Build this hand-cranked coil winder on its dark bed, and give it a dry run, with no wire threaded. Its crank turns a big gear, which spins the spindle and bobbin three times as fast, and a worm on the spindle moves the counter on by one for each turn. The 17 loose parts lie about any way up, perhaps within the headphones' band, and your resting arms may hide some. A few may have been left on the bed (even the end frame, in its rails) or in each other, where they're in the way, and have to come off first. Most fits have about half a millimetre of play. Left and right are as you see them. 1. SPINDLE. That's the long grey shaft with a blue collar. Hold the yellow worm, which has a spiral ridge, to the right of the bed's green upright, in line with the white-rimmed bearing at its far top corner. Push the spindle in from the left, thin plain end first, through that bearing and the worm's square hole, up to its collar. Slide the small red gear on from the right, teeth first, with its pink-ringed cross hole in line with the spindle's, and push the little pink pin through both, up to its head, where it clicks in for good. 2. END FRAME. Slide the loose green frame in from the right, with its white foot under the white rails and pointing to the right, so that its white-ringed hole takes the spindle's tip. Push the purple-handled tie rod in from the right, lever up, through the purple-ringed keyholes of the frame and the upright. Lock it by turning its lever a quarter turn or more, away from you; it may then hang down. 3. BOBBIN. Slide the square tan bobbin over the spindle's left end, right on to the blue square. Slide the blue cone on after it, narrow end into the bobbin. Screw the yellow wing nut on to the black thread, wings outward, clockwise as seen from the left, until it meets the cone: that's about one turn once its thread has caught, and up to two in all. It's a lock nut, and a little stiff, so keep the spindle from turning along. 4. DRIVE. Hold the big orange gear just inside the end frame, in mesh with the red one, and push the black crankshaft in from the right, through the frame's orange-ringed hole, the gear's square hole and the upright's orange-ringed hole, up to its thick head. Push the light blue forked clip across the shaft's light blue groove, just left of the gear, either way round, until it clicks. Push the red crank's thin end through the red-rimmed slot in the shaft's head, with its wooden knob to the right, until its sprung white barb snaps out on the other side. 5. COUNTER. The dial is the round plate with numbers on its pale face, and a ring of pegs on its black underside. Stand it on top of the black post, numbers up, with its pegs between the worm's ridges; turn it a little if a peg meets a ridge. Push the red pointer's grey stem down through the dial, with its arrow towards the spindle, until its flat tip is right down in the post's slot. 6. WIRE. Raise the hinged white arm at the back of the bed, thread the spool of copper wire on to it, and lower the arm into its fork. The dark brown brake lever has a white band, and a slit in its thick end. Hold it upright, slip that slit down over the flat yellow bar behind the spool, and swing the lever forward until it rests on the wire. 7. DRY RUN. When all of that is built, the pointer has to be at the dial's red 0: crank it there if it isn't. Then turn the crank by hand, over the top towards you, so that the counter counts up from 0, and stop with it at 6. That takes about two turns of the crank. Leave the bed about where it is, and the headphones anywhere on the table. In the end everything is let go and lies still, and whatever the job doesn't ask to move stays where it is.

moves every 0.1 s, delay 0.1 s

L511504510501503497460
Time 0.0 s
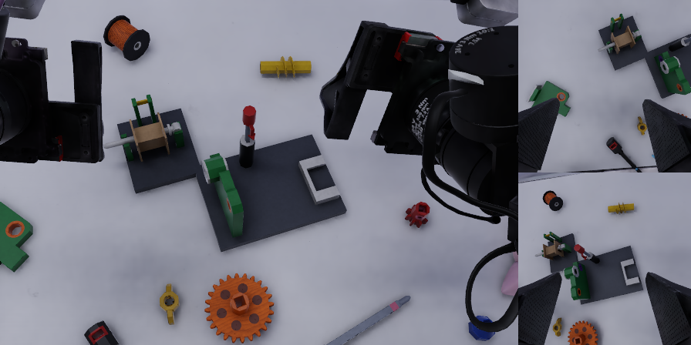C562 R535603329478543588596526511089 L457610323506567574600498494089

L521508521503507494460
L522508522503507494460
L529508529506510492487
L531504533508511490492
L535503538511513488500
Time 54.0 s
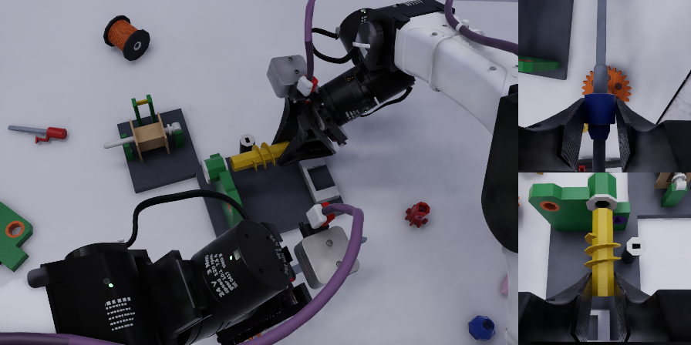C562 R516657340419551471468502595020 L508643291551577539546515412030

L495464524504509493490
L493467522504511493490
L490469523503511494490
L485468527504510493490
L485467526504511493490
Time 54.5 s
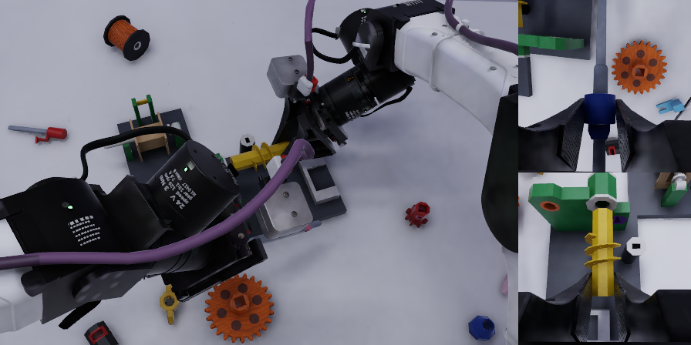C562 R516657340419551471468502595020 L496643301545583532542512410030

L495468519505511491490
L497467517505511490490
L499468515505511490490
L495468516505511489490
L491469519505509489490
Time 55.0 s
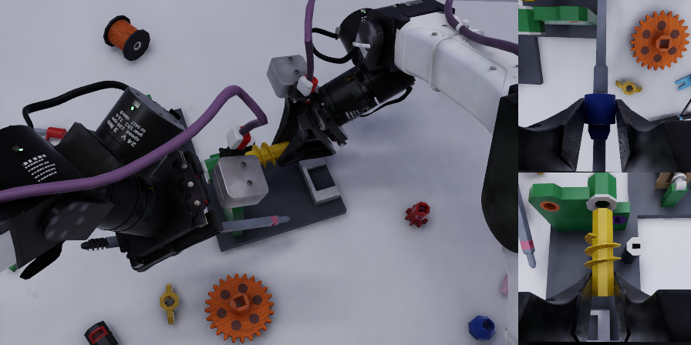C562 R516657340419551471468502595020 L485642306545586523536506407030

L490470518505509488490
L490469517506509488490
L488468519507508488490
L486467521509507488490
L485466522510507487490
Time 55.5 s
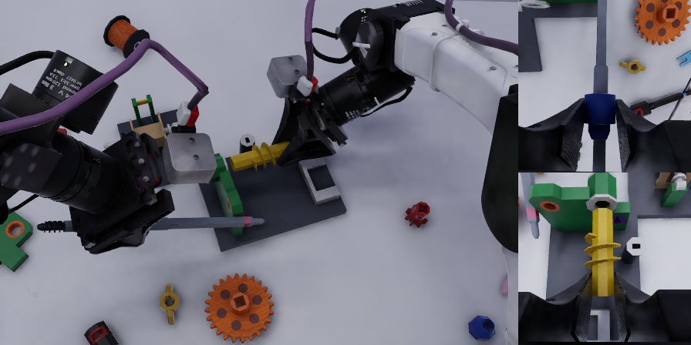C562 R516657340419551471468502595020 L475641307550586512532495405030

L484465524512506486490
L479462526514505483490
L475459527516503481490
L476458527517503481490
L473458530522502479490
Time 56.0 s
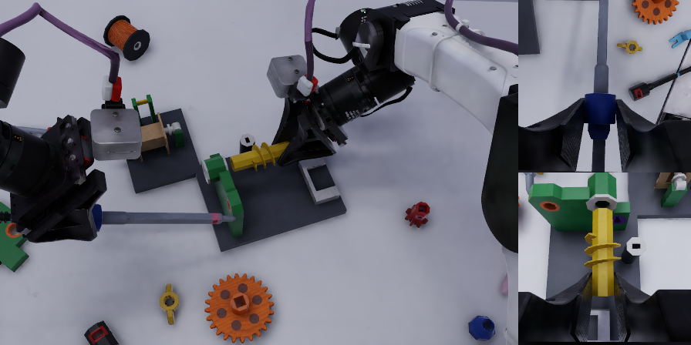C562 R516657340419551471468502595020 L462637308560579507532485406030

L475460525523503476490
L484467516519504477490
L489483515519504479490
L494499516519504481490
L497508516518503483490
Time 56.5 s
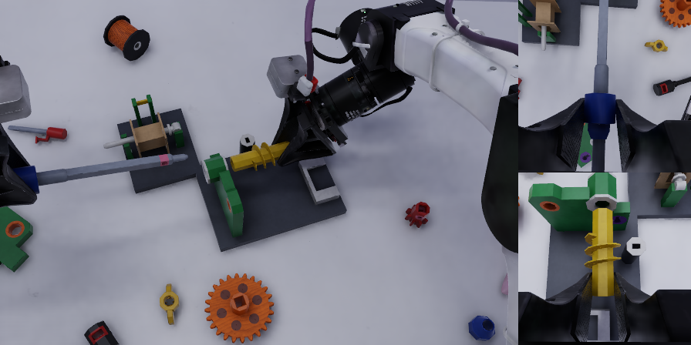C562 R516657340419551471468502595020 L448631315573565522537491407030

L499518516516503487490
L505521519517504491490
L509511518516505493490
L508511517515504495490
L507509517515503495490
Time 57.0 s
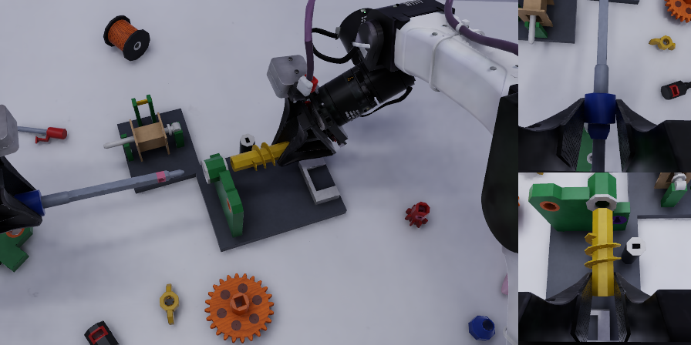C562 R516657340419551471468502595020 L446644314578558523536489407030

L507504515514502495490
L508506513513502495490
L507502515513502495490
L507503514513502495490
L507498514512502495490
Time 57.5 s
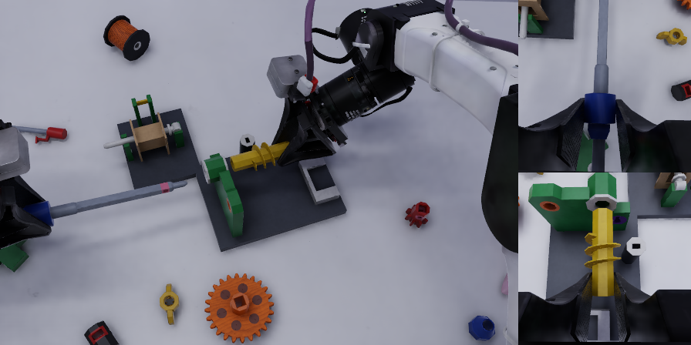C562 R516657340419551471468502595020 L446652314578557525535492407030

L507497513512502495490
L507495513512502495490
L507496512511502495490
L507496511511502495490
L507496511511502495490
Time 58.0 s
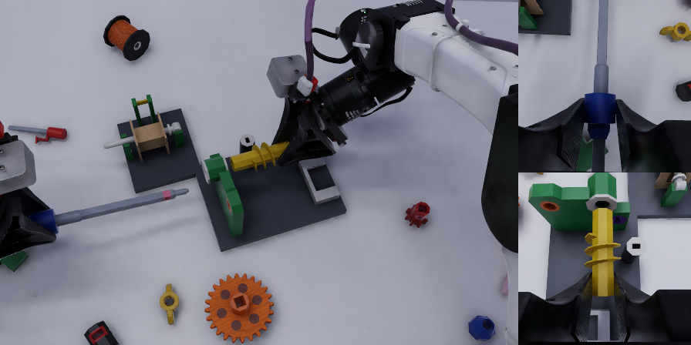C562 R516657340419551471468502595020 L446656313579557525535493407030

L507496511511502495490
L507492512511502495490
L506490514510502495490
L506487514510502495490
L506487514510502495490
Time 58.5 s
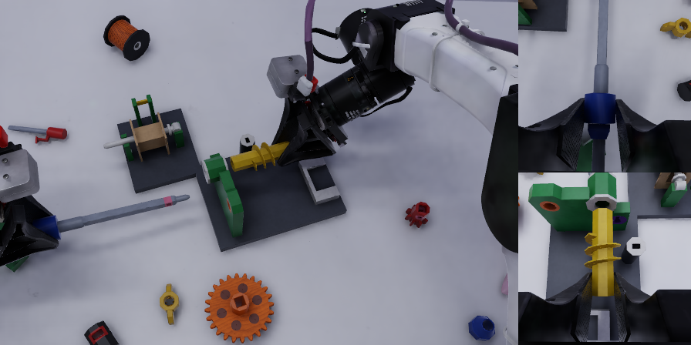C562 R516657340419551471468502595020 L447659312578557525535493407030

L506486514511502495490
L506486514511502495490
L506487513510502496490
L505489509508501497490
L504491506505501498490
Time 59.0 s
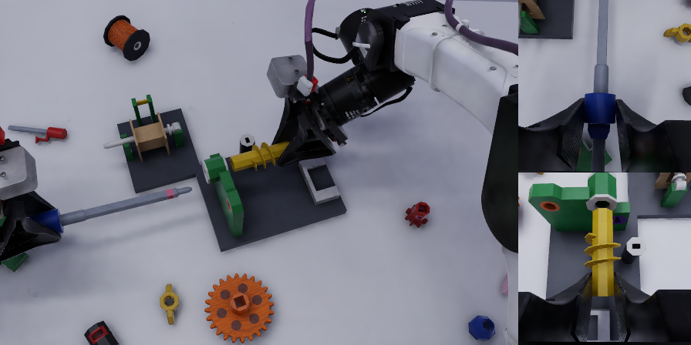C562 R516657340419551471468502595020 L447657315580553527534496406030

L503494503503501499490
L502496500
L500497500
hold
hold
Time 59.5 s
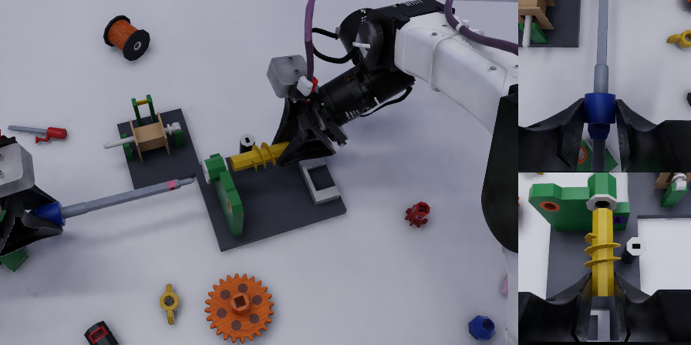C562 R516657340419551471468502595020 L448656316581550529534500406030

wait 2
R498500499 L501500502
R495500498 L504500503500499500490
R493500497 L505500503
R494500496 L507500504
R496500496 L508502504499497500490
R498500496 L506504502498497500490
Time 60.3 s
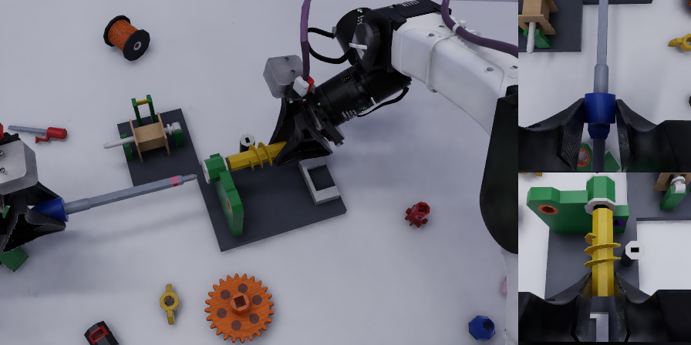C562 R514657340419551471467502595020 L449654317582550530534501406030

R499500496 L503505500497497500490
R499500496 L500507498497498500490
R500500496 L500508497497498501490
R500500496 L500508497497498501490
R500499497 L500508497497498501490
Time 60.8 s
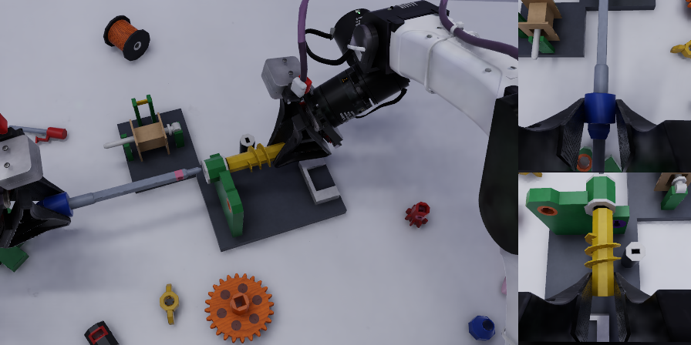C562 R514658340419551471468503595020 L450654318582549531535502406030

R500498498 L500507497497499501490
R500496500 L499505498
R500496501 L499504499
R500496501 L499503499
R500496501 L499503499
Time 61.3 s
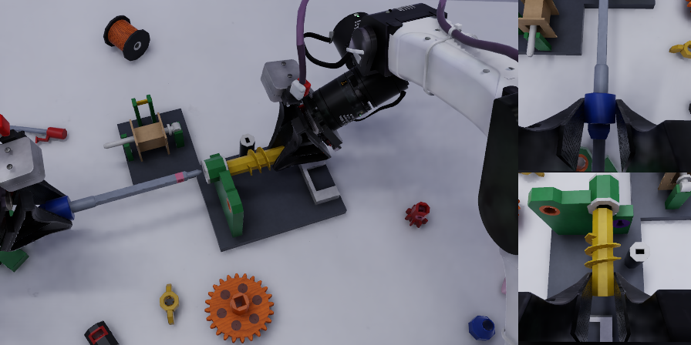C562 R514658339419551470468504595020 L451655318581549531536500407030

R500496501 L499502499
R500496501
R500497501
R500498501
hold
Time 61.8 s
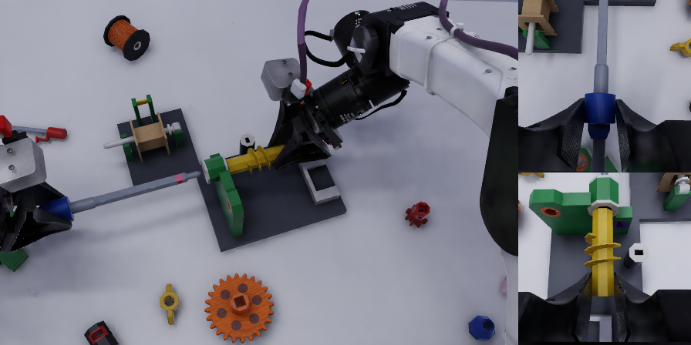C562 R514658339419551471468503595020 L450655318581550531536500407030

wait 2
L502501500
L503501501
L504501501
L505501503
L505501504
L505500504500500499490
L507500505
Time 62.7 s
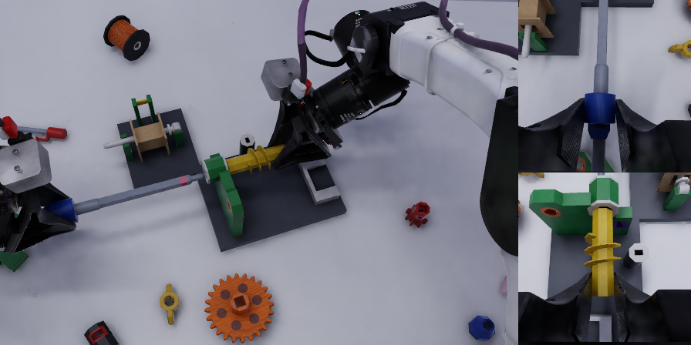C562 R514658339419551471468503595020 L452656317581550530535500406030

L508500505
L507500505
L507500505
L507500505
L507500505
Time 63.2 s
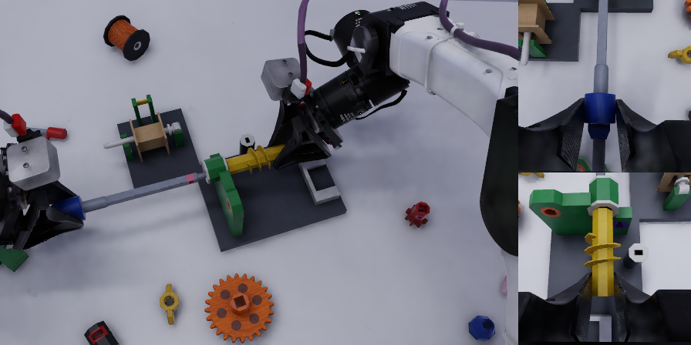C562 R514657339419551471468503595020 L454656318581550530535499406030

L507500506
L508500506
L507500505
L505500505
L503500503
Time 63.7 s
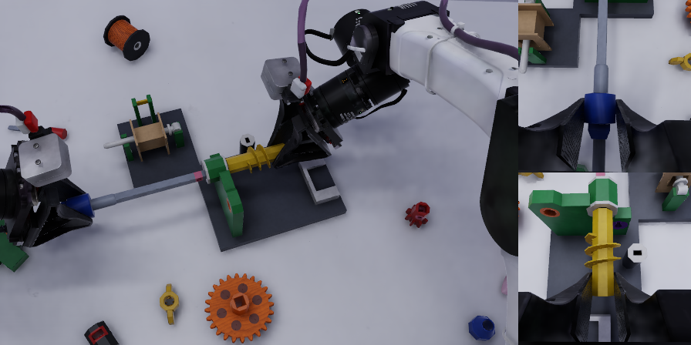C562 R514657339419551471468502595020 L457656319581550530535499406030

L502499503
L501500502
L501500502
L501499502
hold
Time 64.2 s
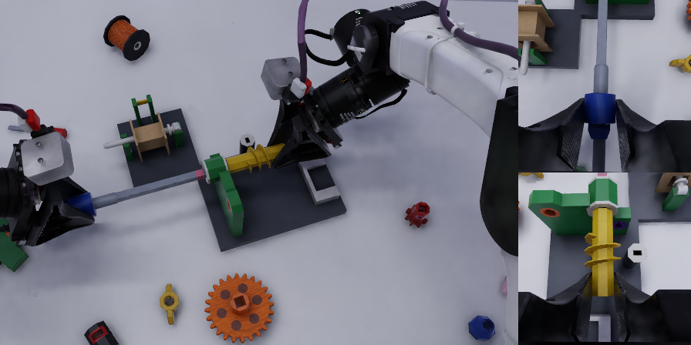C562 R514657339419551471468502595020 L457656320581550530535499406030

hold
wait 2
L502500502
L505500503
L506500503
L508501503
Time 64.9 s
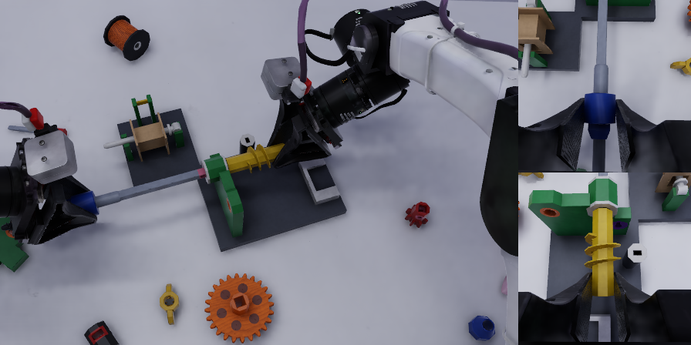C562 R514657339419551471468502595020 L458656320581550530535499406030

L507501504
L507501503
L507501503
L507501504500500500490
L506501504
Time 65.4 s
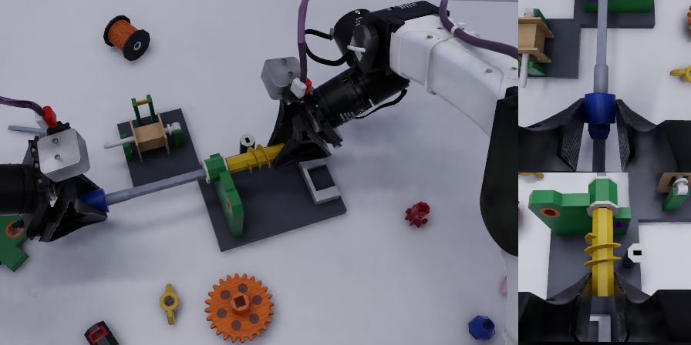C562 R514657339419551471468502595020 L461656321581550530535500406030

L507501504
L508500504
L507500504500500499490
L508500504
L508500504
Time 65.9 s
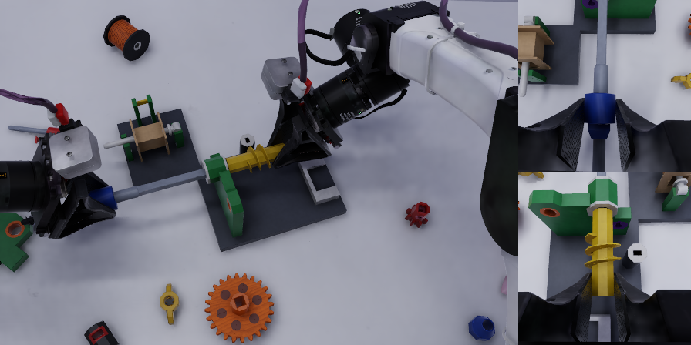C562 R514657339419551471468502595020 L464656322581550530535500406030

L508500504
L509500504
L509500504500501499490
L509500504
L509500505
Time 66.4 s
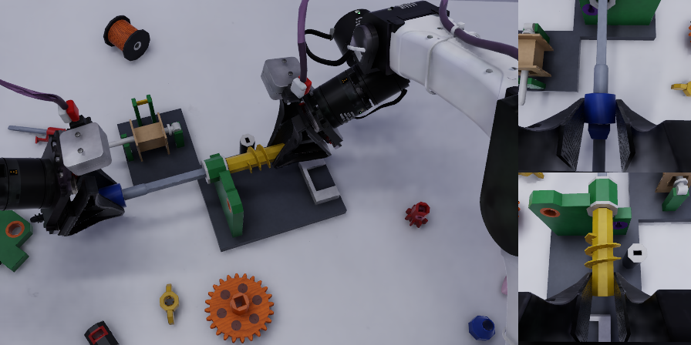C562 R514657339419551471468502595020 L466656323581550530535500406030

L510500505
L509500504
L506499503
L504499503
L503499502
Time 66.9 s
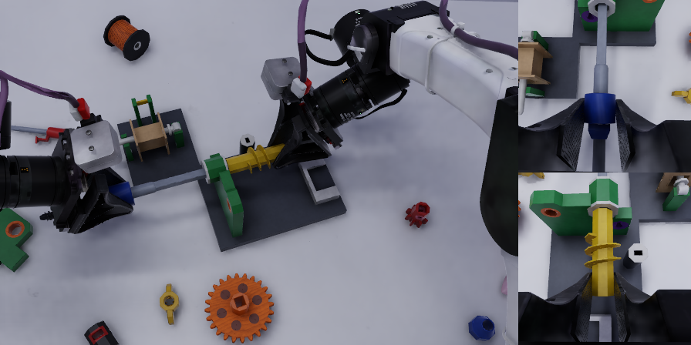C562 R514657339419551471468503595020 L469656324581550530535500406030

L502500502
L502499502
L502499502
L501499502
hold
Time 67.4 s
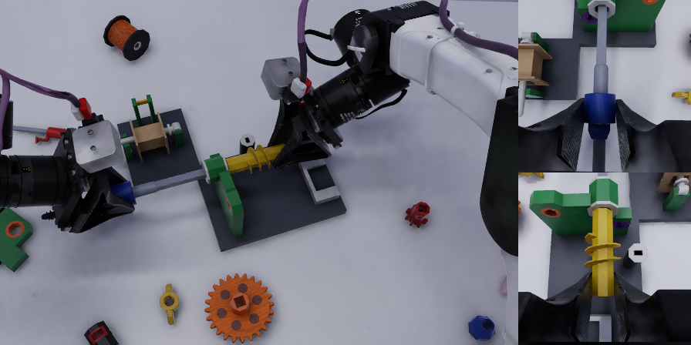C562 R514657339419551471468503595020 L469656324582549530534500406030

hold
hold
hold
hold
hold
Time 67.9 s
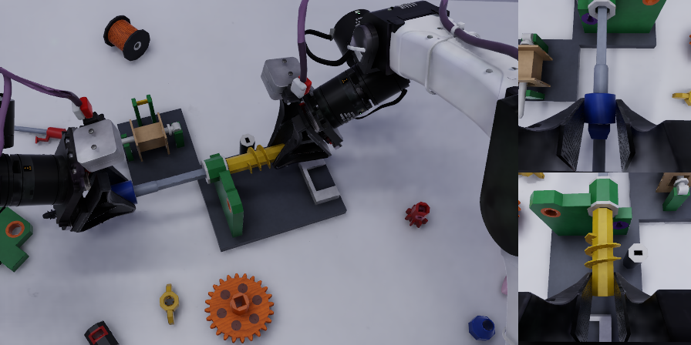C562 R514657339419551471468503595020 L470656324582549529534500406030

hold
hold
R500500500500500500514
R500500500500500500508
R500500500500500500507
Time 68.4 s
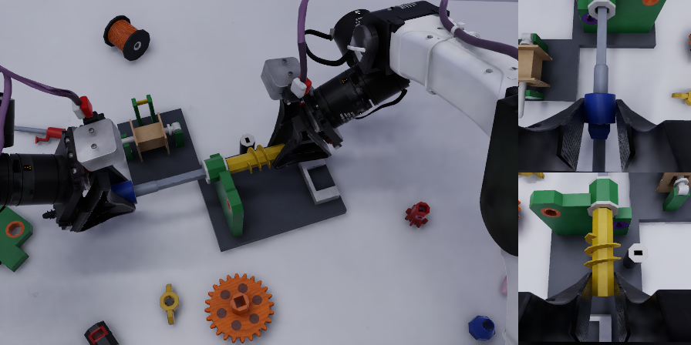C562 R514657339419551471468503595024 L470656324582549529534499406030

hold
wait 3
R505498502
R509497504
R511497505
R513499503
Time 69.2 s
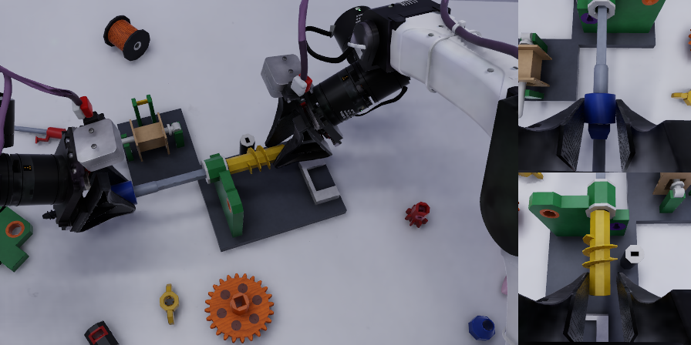C562 R514656340419551471467501594027 L470656324582550529534499406030

R515502502
R515503502
R514504502
R512506501
R509508500498500499488 L500501500
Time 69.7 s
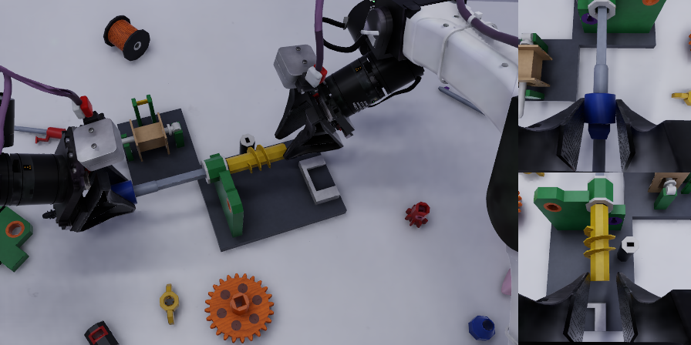C562 R517653342419551472467499594027 L470656324582550529534499406030

R507510499497500498488 L500501499499499500490
R506511499497500498492
R505511499
R505511499
R505511499
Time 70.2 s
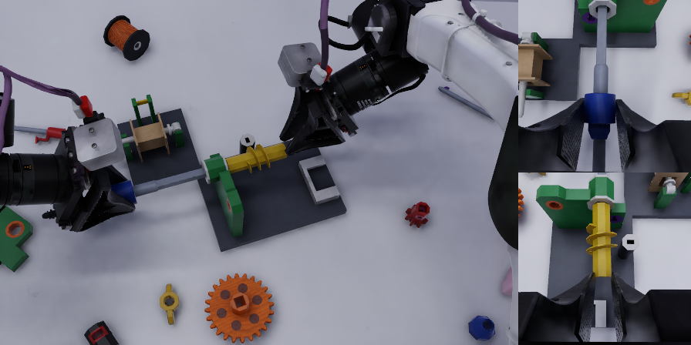C562 R518653342419551472467499594016 L469656324582550529534499406030

R504509499
R503505499
R501502499
hold
hold
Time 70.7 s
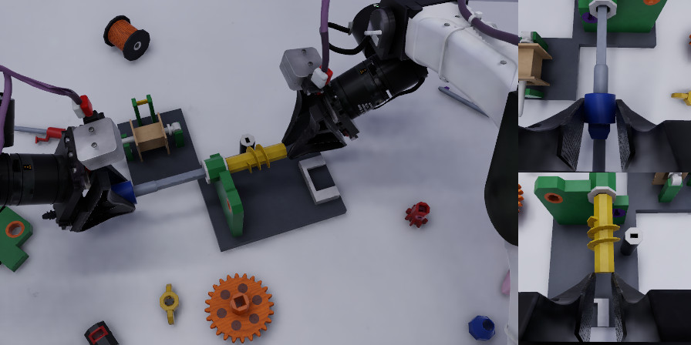C562 R519655341419551471467502594016 L469656324582550529535498406030

hold
R499500500 L503500501
R498500499 L506500502501501500490
R496500499 L508499503
R496499499 L508500503
R496499499 L509499504
R496498500 L510499505
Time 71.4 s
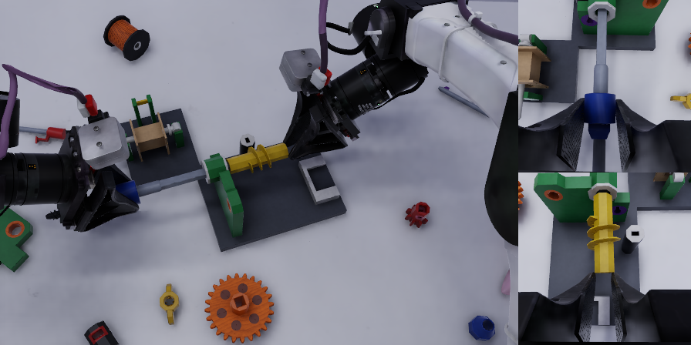C562 R520656341420552471467502594016 L471656324581550530535498406030

R496498500 L511500505
R496498500 L510500505
R496498500 L511500506
R496498500 L511500506
R496498499 L512500507
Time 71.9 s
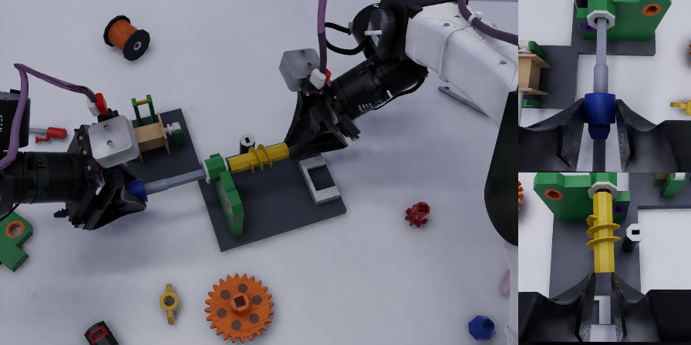C562 R520656341420552471467503595016 L473656325581550530536499407030

R496498499 L511499506
R497498498 L512499506
R497498498 L512499506
R497498498 L514499507
R497497498 L512499507
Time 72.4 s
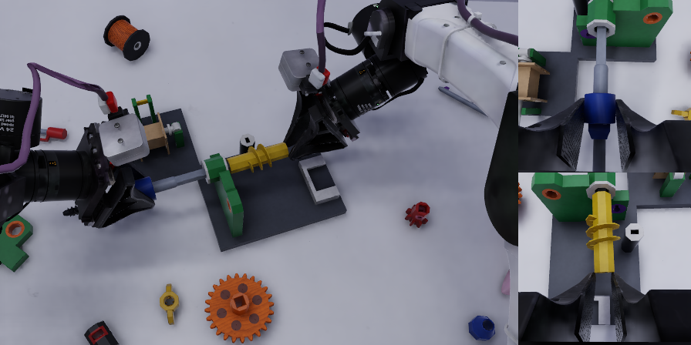C562 R519656342420552471468503595016 L476656326581550530536499407030

R498496499 L512499506
R500496499 L512499506
R501496499 L512499507
R501496499 L511499507
R501497499 L511499507
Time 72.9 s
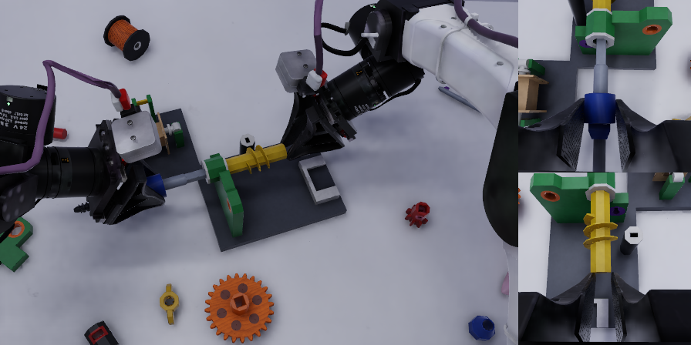C562 R519656342420552471467502594016 L479656327581550530535499406030

R500497499 L511499506
R500497499 L513499507
R500497499 L511499507
R500498500 L512499507
L512499507
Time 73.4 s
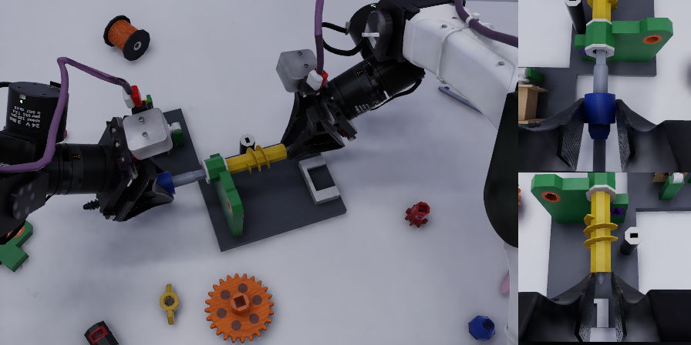C562 R519656342420552471467502594016 L482656328581550530535499406030

L513499507
L512499507
L512499507
L513499507
L514499507
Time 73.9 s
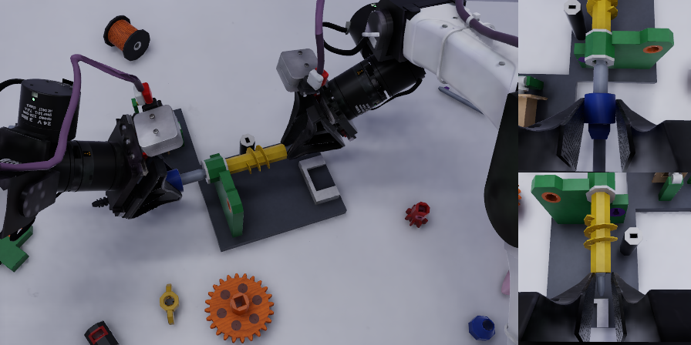C562 R519656342420552471467502595016 L484656329581550530535499406030

L512499507
L513499507
L514499507
L515499507501501499490
L513499506
